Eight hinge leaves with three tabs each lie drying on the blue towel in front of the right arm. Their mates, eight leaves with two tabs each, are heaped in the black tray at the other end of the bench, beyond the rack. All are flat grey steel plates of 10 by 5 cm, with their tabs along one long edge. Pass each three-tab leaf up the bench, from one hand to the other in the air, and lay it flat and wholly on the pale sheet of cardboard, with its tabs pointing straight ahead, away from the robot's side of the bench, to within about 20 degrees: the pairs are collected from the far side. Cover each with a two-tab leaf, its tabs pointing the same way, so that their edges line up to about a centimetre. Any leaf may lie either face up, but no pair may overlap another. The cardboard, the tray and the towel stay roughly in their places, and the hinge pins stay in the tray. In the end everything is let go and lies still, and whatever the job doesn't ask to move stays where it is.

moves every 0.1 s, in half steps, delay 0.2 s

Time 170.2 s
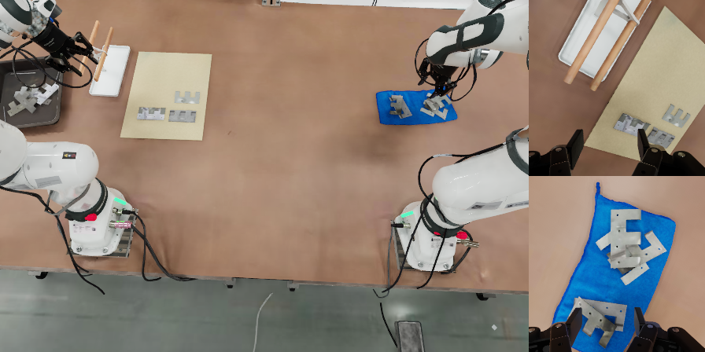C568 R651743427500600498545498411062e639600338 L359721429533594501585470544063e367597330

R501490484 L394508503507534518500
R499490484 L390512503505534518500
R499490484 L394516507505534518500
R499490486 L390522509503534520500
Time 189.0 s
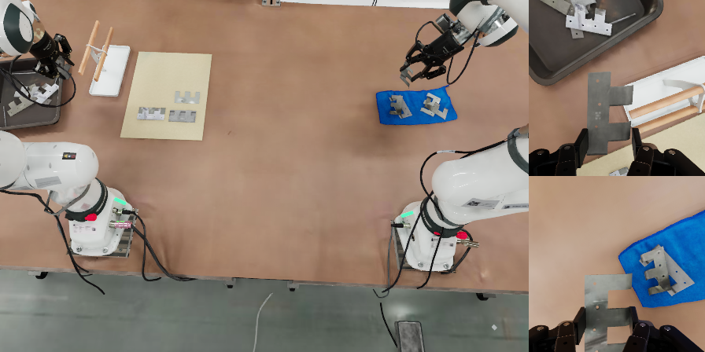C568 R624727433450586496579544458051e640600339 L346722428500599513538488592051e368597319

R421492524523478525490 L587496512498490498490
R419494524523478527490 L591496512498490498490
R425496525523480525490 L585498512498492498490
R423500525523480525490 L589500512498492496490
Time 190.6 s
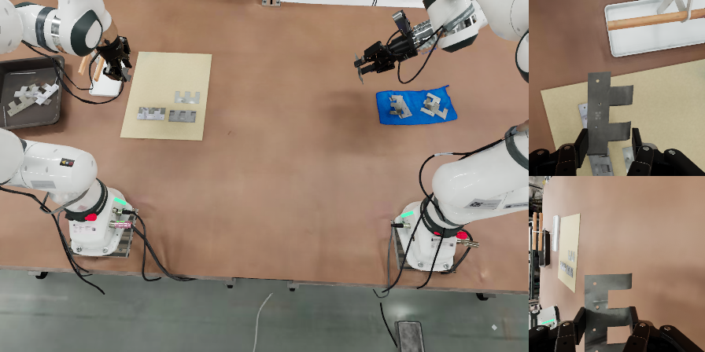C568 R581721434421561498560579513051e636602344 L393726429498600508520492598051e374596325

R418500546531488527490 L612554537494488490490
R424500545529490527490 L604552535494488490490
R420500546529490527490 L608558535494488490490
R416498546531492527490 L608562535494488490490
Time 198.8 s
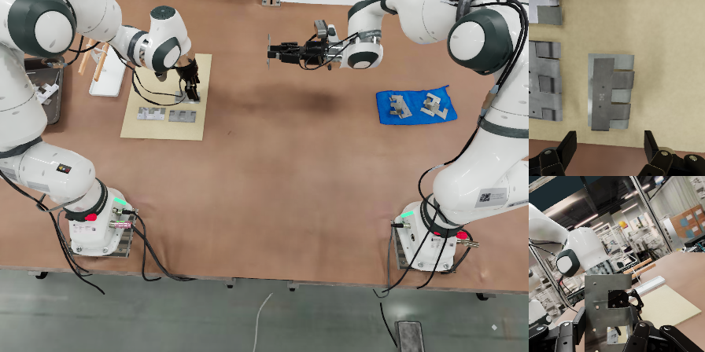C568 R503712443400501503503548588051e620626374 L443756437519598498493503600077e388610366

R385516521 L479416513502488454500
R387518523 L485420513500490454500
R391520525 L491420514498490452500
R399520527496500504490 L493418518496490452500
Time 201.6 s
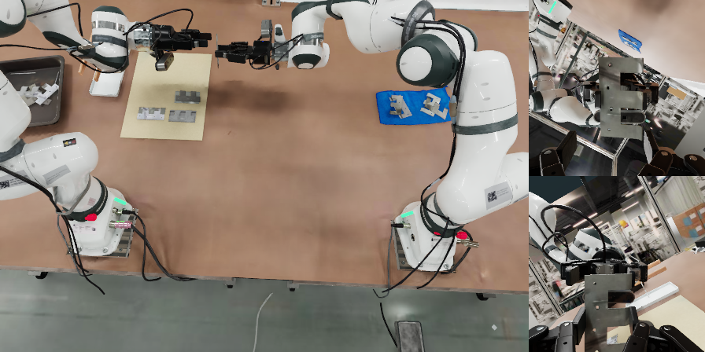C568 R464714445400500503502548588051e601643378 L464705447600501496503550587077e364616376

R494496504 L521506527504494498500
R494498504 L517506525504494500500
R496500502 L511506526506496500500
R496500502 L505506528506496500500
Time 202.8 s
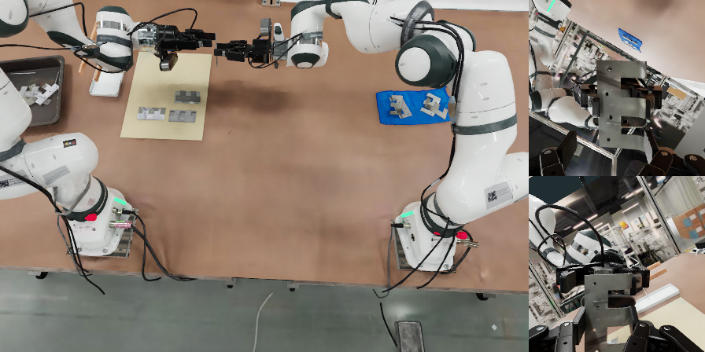C568 R463713446400499503502548587051e601644378 L467705447600501496503550587077e365616377

L501506524506496500500
L501506524506496500500
L501506524504496500500
L501506524504496500500
L501508524504494500500
L499510522504492502500
L499510522504492502500
L499508520504494500500
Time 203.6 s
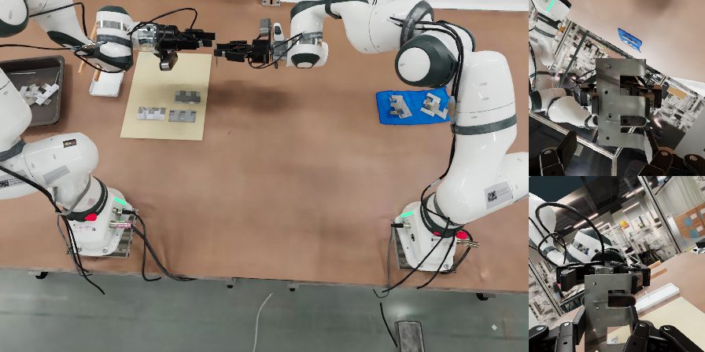C568 R463714445400500502502548588051e601644378 L466705448600501497502550587077e365616377

L501508518506494500500
L501508516506494500500
L501508516504494500500
L501508516504494500500
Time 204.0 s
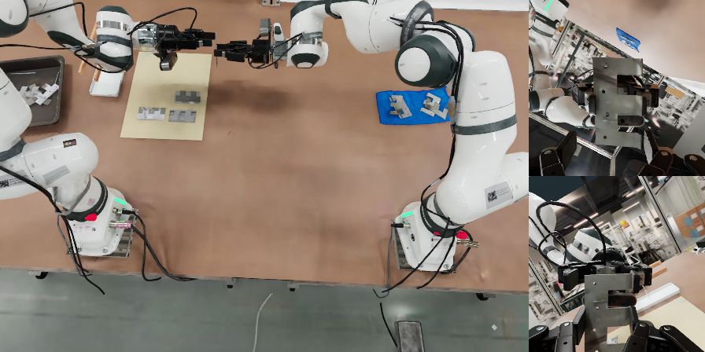C568 R463714445400500502502548588051e601644378 L466705448600501498501550587077e365616377

L501508516504496500500
L501508516504496500500
L501508516504496500500
L501508516504496500500
L501508516504496500500
L501506514
L501504512
L500502510
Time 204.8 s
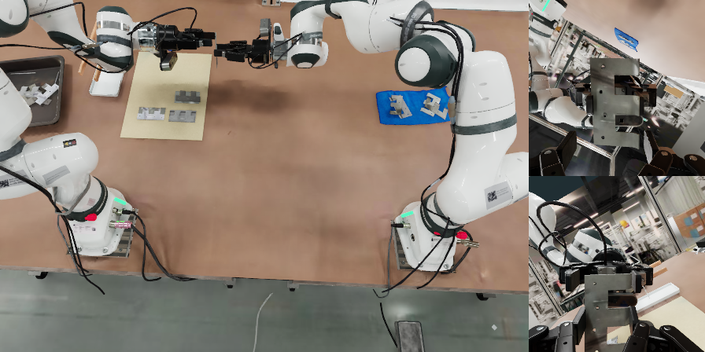C568 R463714445400500502502548588051e601644378 L466706449600501499500549587077e365617377

L500500510
L500498510
L500498510
L500496510
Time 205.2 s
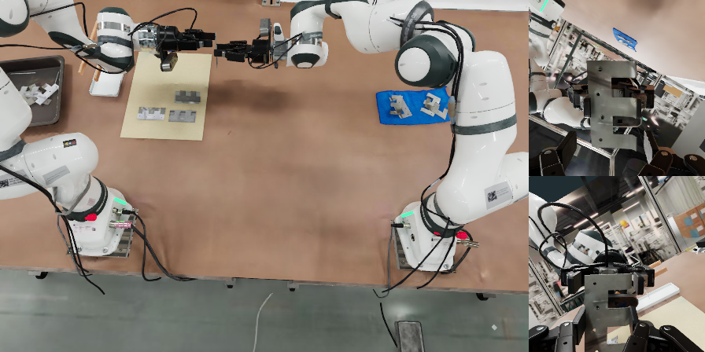C568 R463714445400500502502548588051e601644378 L466707449600501499500548587077e365617377

L500498508
L500498506
hold
hold
hold
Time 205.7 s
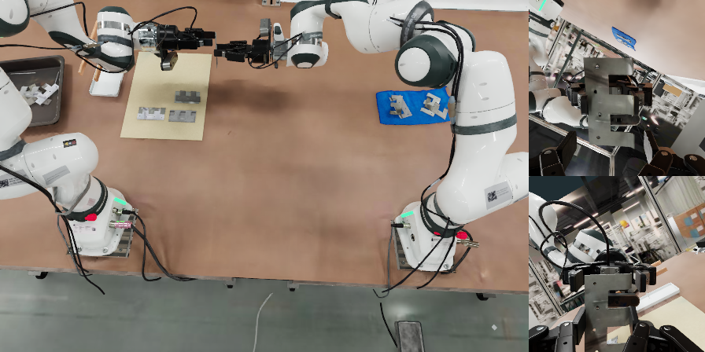C568 R463714445400500502502548588051e601644378 L467706451600501500500548588077e365617378

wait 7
L500498500
hold
hold
hold
hold
hold
L498500500500498502500
hold
hold
hold
L498498496
L498498496
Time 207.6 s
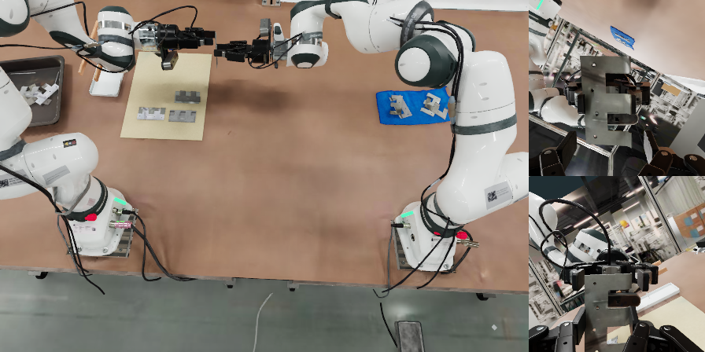C568 R463714445400500502502548588051e601644378 L467706451600501500499548588077e365617378

L498498496
L500498496
L500498496
L500498496
L498498496
L498500496
L498500496
L498500496
L502498494
L504498494
L504498494
L504500494
L502500494
L500500494
L500500494
L500500494
L500500494
L500500494
L500500496
L500500496
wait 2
L500500498500500500460
L500500498500500500460
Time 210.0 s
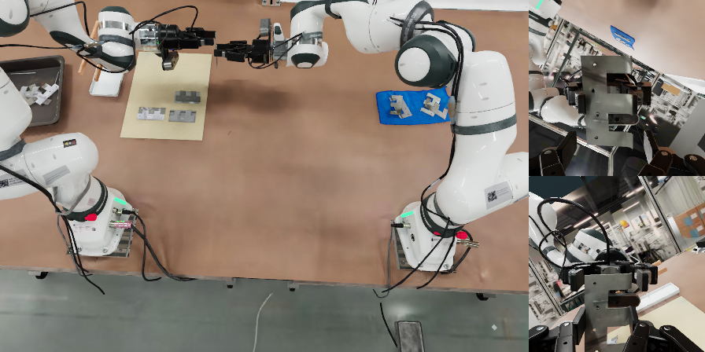C568 R463714445400500502502548588051e601644378 L467706451600501500499548588077e365617378

L500500498500500500460
L500500498500500500472
L500500498500500500481
L500500498500500500481
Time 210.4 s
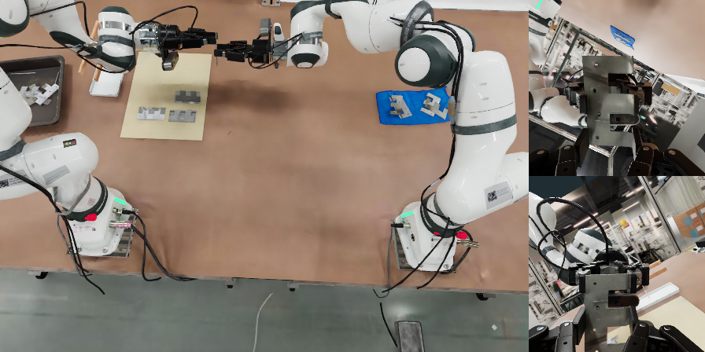C568 R464714445400500502502548588051e601644378 L467706450600501501499548588051e365617377

L500500498500500500481
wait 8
R500498500500500500514
R500498500500500500512
R500498500500500500512
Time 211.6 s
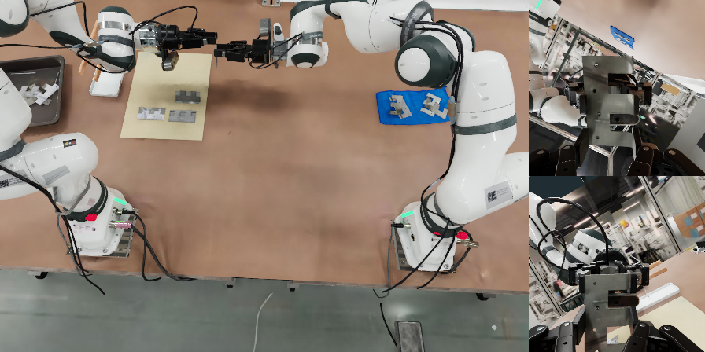C568 R463714445400500502502548588051e601644378 L467706450600501501499548588051e365617377

R500500500500500500505
L500498504
L500496504
L500496504
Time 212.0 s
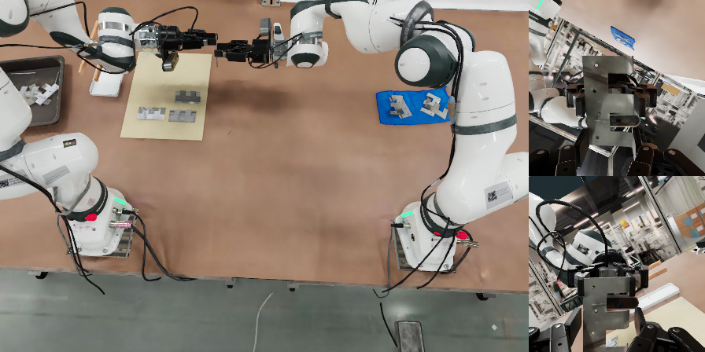C568 R463714445400500502502548588062e601644378 L467707450600502501499548588051e365617377

L500496504
L500496504
L500496504
L500498504
R516500499 L480498505500500502490
R530500499 L460498504
R552500498500500496500 L440504501507502518490
R572500497500500492500 L428508493509504532490
R594498490499500486500 L421518481514508543490
R609494483501498480500 L421528474514508551490
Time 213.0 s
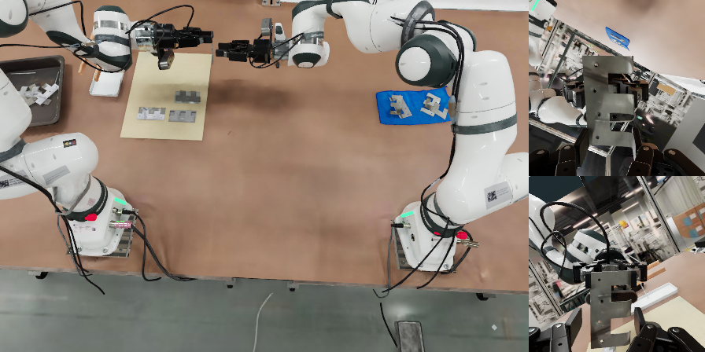C568 R466715447400500503503549587062e602642378 L461707452600506503495545589051e365614374

R617492477501498476500 L422536467512508555490
R623492471499496474500 L424544463510508556490
R625496468499498474500 L426552463510510556490
R625500466499498472500 L428556463510512556490
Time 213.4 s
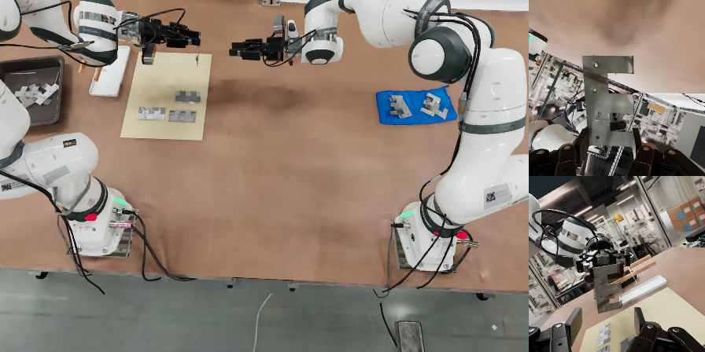C568 R479715448400508503507548587062e608635376 L451710451596529503486535593051e368608365

R625504464499500472500 L430558465510512556490
R623506465499500472500 L434558467508512556490
R623508465499500472500 L435558469508512556490
R623508467499500472500 L435558469508514556490
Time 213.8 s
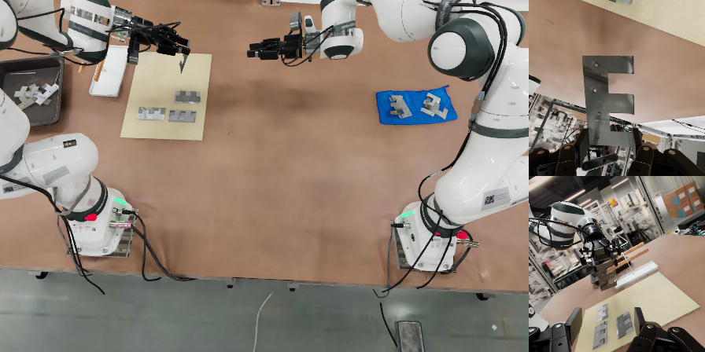C568 R494716446402519502511547587062e614626372 L441717447585552503483524596051e372604357

R623506467499500472500 L433558469508514556490
R623506469499502472500 L433558471508514556490
R621506469499502474500 L433556471508514556490
R621506467501502474500 L435556473506516554490
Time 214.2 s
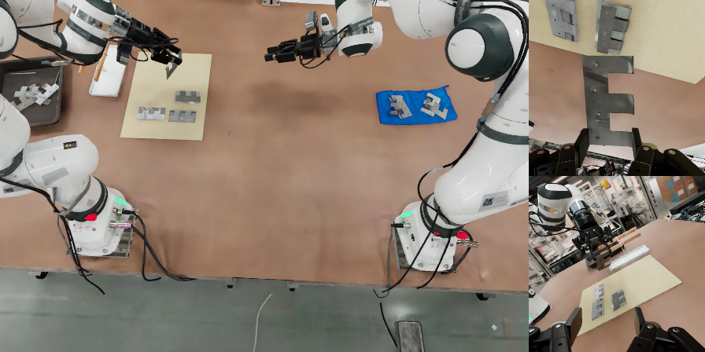C568 R511719444405532501517546587062e619618366 L431726443566575502483513598051e375601352

R621506467501502474500 L435556475506516554490
R621506467501502474500 L437558477506516554490
R591500470499502480500 L455542484504512540490
R591498472499502480500 L459542486504514538490
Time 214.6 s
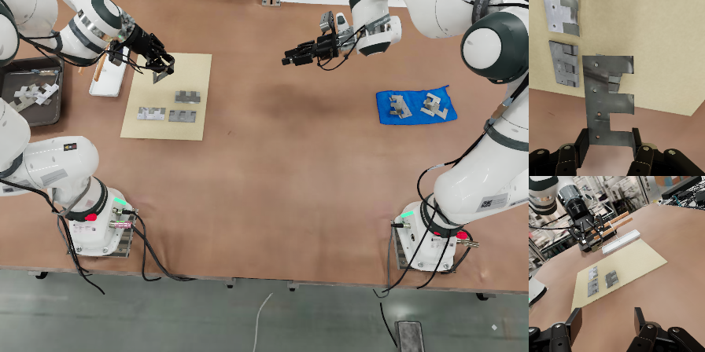C568 R526721442409542501522544587062e622613360 L423734440546589501488505599051e377601349

R595502470499502478500 L455548486504516542490
R607504471499502476500 L449558488504516548490
R617504471501502476500 L453566488504518550490
R619502471501502476500 L464574492504518550490
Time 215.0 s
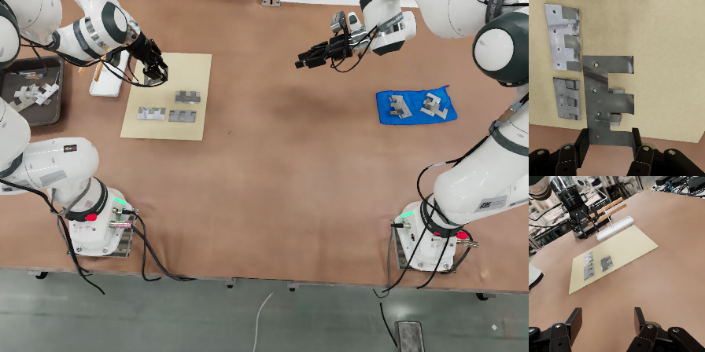C568 R535723440413550501525542587062e625609356 L417739437529596500493502600051e377601350

R621500469501502476500 L474582497502520548490
R619500467501504474500 L486592505502514534490
R617500467501504474500 L496602508501510518490
R585496470499504482500 L501582514498508508490
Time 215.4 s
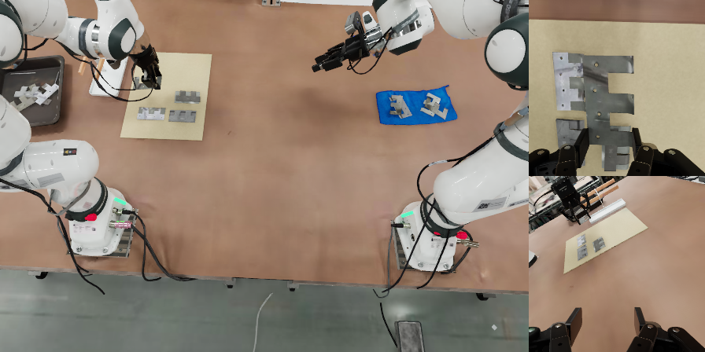C568 R551725439419559500529539587062e627606352 L410747434503600500501500600051e378602353

R583496470499502482500 L501580514498506504490
R589500470501502482500 L505576518
R597502472501502480500 L509568522
R597500472501502480500 L511562522
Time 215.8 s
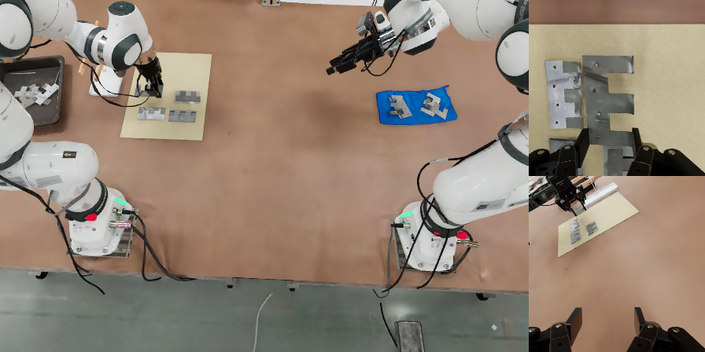C568 R564726437426567500533536587062e630604347 L409757433500600500502500600051e378605360

R575496475499504484500 L513550521
R565494475501504486500 L511542522
R557494475501502488500 L511536522
R553496476501502488500 L511534520
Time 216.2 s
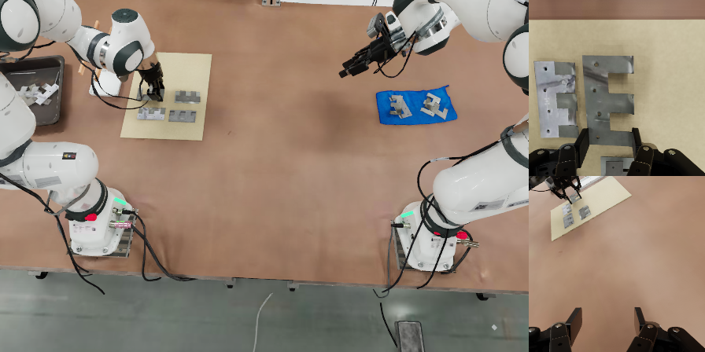C568 R573728436431572500536534587062e631602344 L409762433500600500502500600051e378607364

R547494476502502490500 L511532520
R543492478502502492500 L511530518
R541492478500502492500 L511530518
R539492480500502492500 L509530518
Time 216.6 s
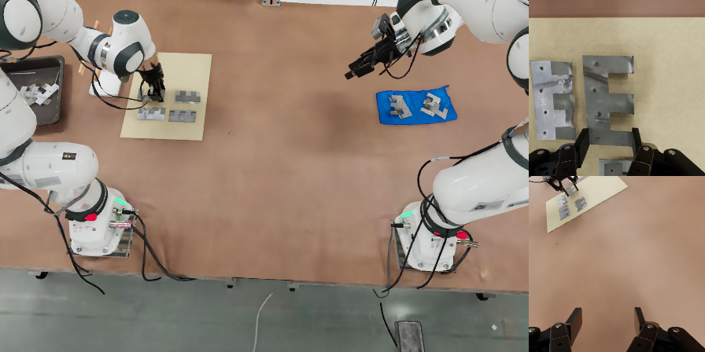C568 R577728435433574500537533587062e632602343 L409762434500600500502500600051e378608365

R539492480500504494500 L509530518
R537490480502504494500 L509530518
R535490478502502494500 L511530518
R529490479502502494500 L511528518
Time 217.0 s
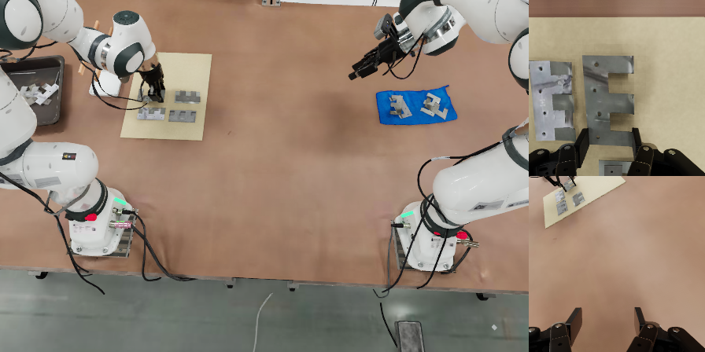C568 R581729435435576500538532587062e632601342 L409763434500600500502500600051e378608366

R523488481 L511526514
R521488481 L509524512
R519490481 L506522510
R519490481 L506520508
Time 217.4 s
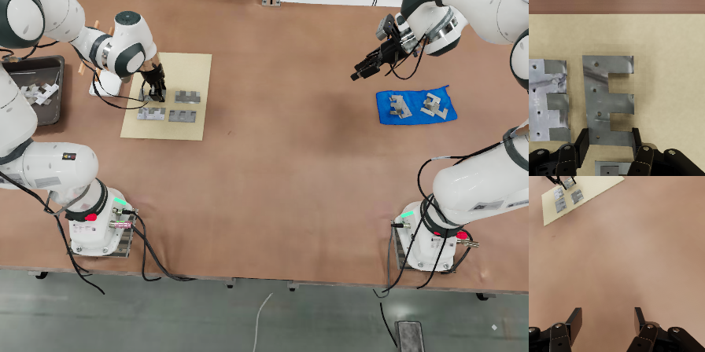C568 R582729434436577500538532587062e633601342 L410764435500600500502500600051e378609367

R519490481 L506520508
R519490483 L506520508
R519490483 L504520508
R517490483 L504520508
R513490485 L504520508
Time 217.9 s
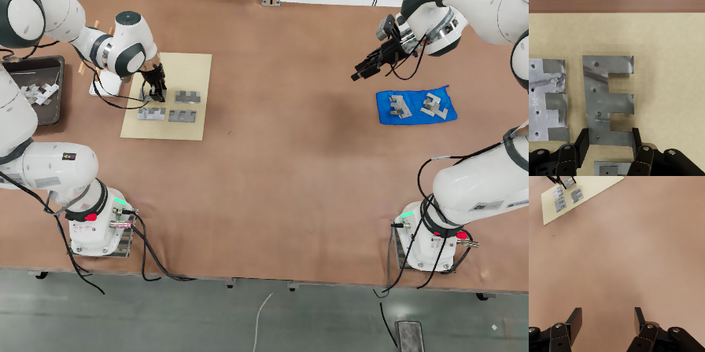C568 R583728434436577500538531587062e633601341 L410764435500600500502500600051e378609367

R513492487 L506520508
R512494489 L506520506
R512494489 L506518506
R512494489 L504514506
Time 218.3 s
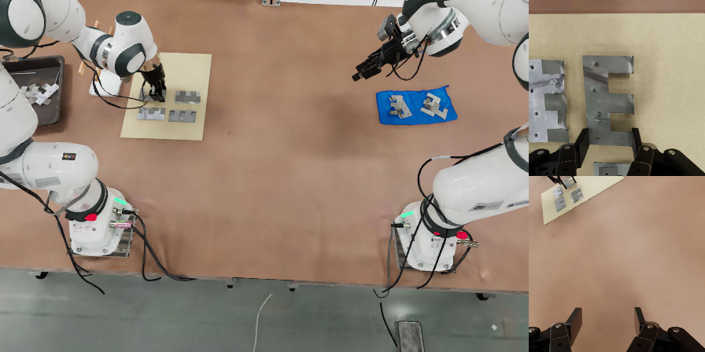C568 R583728433436577501538531587062e633601340 L410765435500600500502500600051e378609368

R512494489 L504512506
R512494491 L504510506
R512494491 L504510504
R510494492 L502512504
R510494492 L502512504
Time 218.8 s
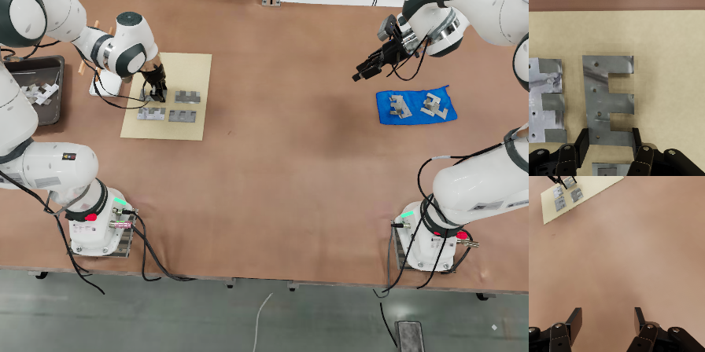C568 R583728433436577501539531587062e633600340 L410765435500600500502500600051e378610368

R508496492 L502512504
R506496494 L504512504
R506496496 L504512504
R504498496 L504510504
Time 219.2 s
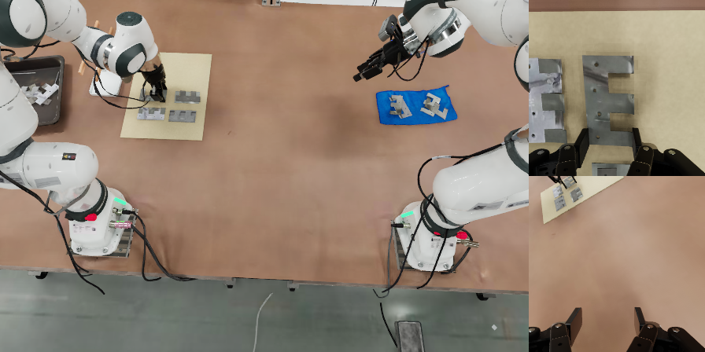C568 R584728432437577501539531587062e633600339 L410765435500600500503500600051e378610369

R504498498 L504508504
R504498498 L502508502
R504498498 L502506502
R504498498 L502506502
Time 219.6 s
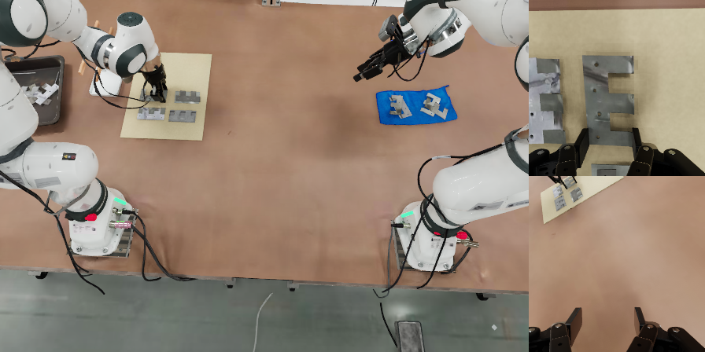C568 R584728432437577501539531587062e633600339 L410766436500600500503500600051e378610369

R504498498 L502506502
R504498498 L502506502
R502498498 L502506502
R502498498 L502506502
L502506502
L502504502
hold
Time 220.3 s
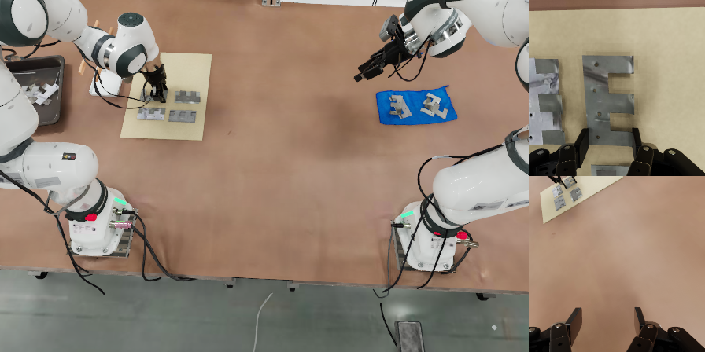C568 R584727432437578501539530587062e633600338 L410766436500600500504500600051e378611370

hold
hold
hold
L500498500500500500514
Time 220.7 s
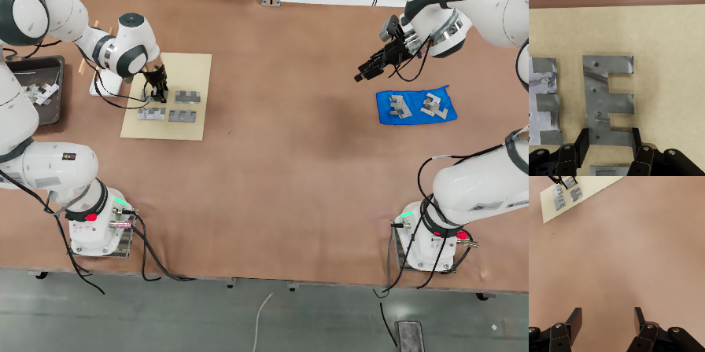C568 R584727432437578501539530587062e633600338 L410767436500600500504500600051e378611370

L500498500500500500512
L500498500500500500512
L500498498500500500507
hold
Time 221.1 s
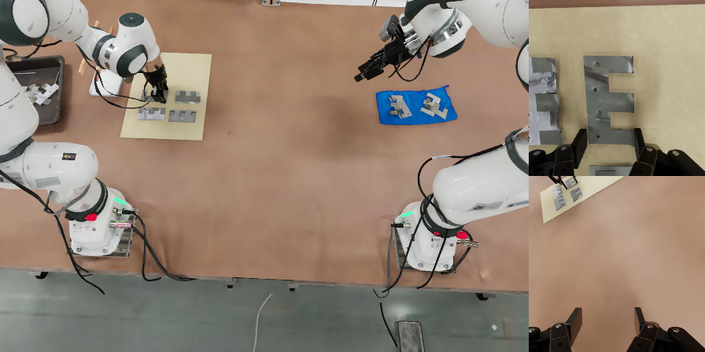C568 R584727432437578501539530587062e633600338 L410767436500600500504500600064e378611370

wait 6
R518504497500500496500 L500480498
R536506494500500492500 L500462498
R560510491499500488500 L488434497500512500500
R577510487499500484500 L472410495500522500500
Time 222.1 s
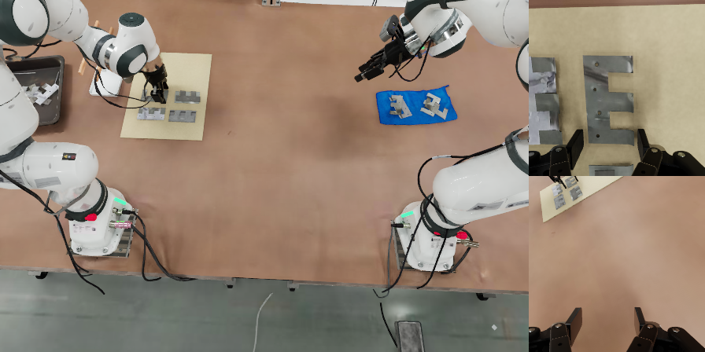C568 R587728432439579501540530587062e634600338 L411766436500600500505500600063e378610368

R589508484499502482500 L450396490498532500500
R593506482501502482500 L431396483498536500500
R577504483501502484500 L433412473498532500500
R577504481501500484500 L428422465498534500500
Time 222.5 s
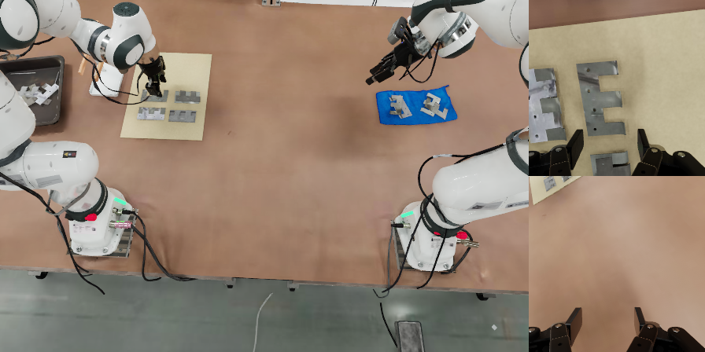C568 R599731431446584500542527587062e635599337 L407755439500600501518499598063e377606363

R579506480501500482500 L428426461496536500500
R571506483501500484500 L436434463496534498500
R575506483501500484500 L432432467498534498500
R579508482501500484500 L430430467498536498500
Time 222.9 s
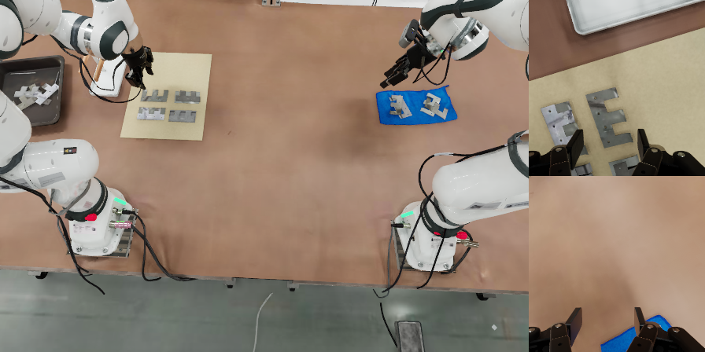C568 R611732429454589500544523587062e636599334 L396746438499600501535500594063e376602352

R575506483499502484500 L435436469498532498500
R577506483499502484500 L431436469498534498500
R581508482501500482500 L427436469498536496500
R573506485501500484500 L435442469498532496500
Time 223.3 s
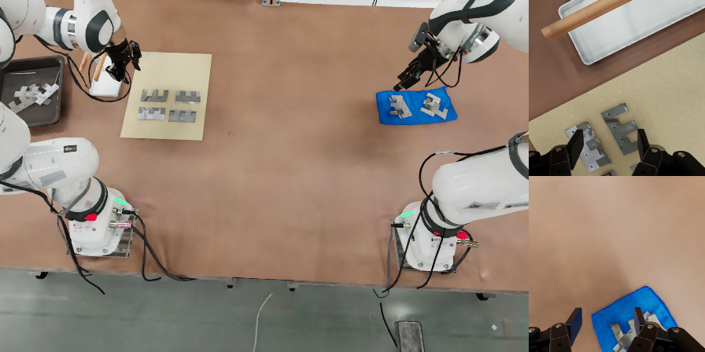C568 R624734427462593500546519587062e638598333 L386738437498600501551501586063e376599344

R575508483501500484500 L431444469500534494500
R579508482501500484500 L429444469500536494500
R573506483501500484500 L437450469500532494500
R577508483501500484500 L433452469498534494500
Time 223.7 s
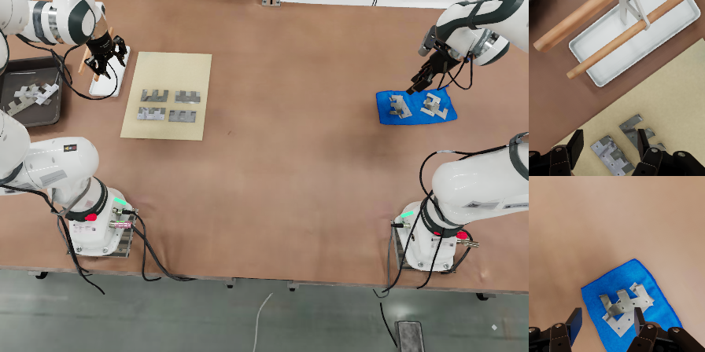C568 R636736425471596500548514587062e639598332 L375731436497600500566501575063e375598338

R579508482501500482500 L431454469498536494500
R571506483499500484500 L439460471500534494500
R571506483499500484500 L433462475500534494500
R571508483501500484500 L427466475500536494500
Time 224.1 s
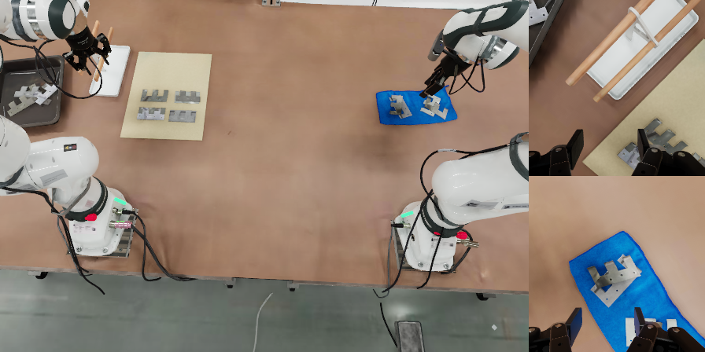C568 R650738423482598500549510587062e640598332 L361725434497600500579502561063e374597333

R565508485501500486500 L433470477500534494500
R561508485501500488500 L427474479500536494500
R561508485499500488500 L423478479498538494500
R554508488499500488500 L429482483498536496500
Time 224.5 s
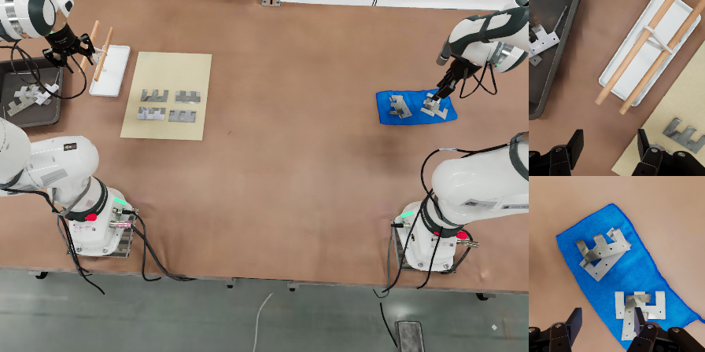C568 R659739422488599500549506587062e641598331 L351723432498600501587501549063e373597331

R552508490499500488500 L423488485498538496500
R548510490500500490500 L417494488498540498500
R542512492500500490500 L423500489498538498500
R540512492500500492500 L418508492498538498500
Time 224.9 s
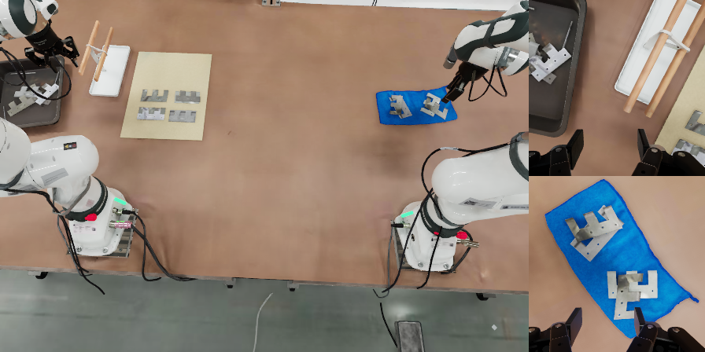C568 R667739420495600500550503587062e642598331 L339722430499600501595500532063e371597330

R538514492500500492500 L412516494498540498500
R534514494500500494500 L418520498498536498500
R524514497 L412526502498538500500
R514512497 L410532504498540500500
